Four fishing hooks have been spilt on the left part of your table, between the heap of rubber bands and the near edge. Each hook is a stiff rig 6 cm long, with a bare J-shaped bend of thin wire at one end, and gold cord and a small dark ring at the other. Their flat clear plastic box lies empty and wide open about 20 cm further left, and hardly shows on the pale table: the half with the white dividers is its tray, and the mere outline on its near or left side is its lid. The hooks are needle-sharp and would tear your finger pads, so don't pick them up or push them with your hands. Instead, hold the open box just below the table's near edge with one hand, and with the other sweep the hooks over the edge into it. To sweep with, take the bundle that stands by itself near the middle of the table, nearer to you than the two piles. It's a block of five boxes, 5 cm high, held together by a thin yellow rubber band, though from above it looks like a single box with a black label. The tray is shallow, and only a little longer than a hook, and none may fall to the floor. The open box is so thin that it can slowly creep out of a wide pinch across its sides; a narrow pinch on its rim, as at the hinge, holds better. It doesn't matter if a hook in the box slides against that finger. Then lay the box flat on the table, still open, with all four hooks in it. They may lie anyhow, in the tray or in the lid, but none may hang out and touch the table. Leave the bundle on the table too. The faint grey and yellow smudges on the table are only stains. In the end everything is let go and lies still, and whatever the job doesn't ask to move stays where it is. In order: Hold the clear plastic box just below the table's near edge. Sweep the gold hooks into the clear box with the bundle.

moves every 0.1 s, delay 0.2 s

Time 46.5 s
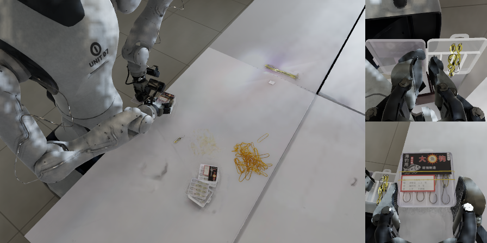C555 R484732438543548576588498452073e398686341 L455751458506598481580484442005e487638519

R512500467499510500490 L492499493
R511502468499509500490 L493500493
R512501467500509500490 L493499493
R512500466500510501490 L493499493
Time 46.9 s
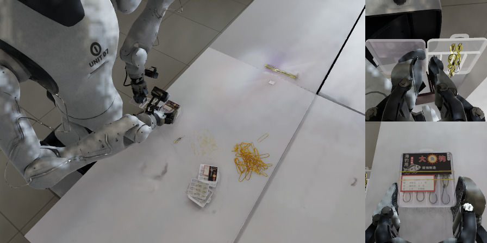C555 R489732425553548569580498440073e394685337 L453751456506598481580484442005e486640519

R511500467500510501490 L493499493
R511500468500509500490 L493500493
R512501467500510500490 L494500493
R512501468500510500490e490501499 L494499493
